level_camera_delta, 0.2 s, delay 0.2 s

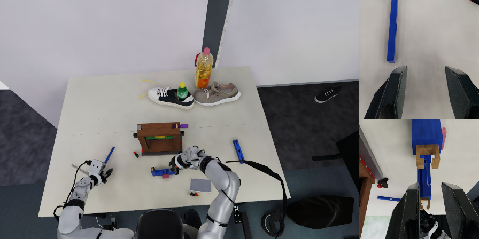R -35 924 251, -50 86 -5, 8 -1 -100, 20. L -339 999 267, 30 67 68, 93 -4 -36, 36. Camera 1035, 0 88 47, 100 -1 0

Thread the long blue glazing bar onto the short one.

R500500500500500500501 L474496509498498504500
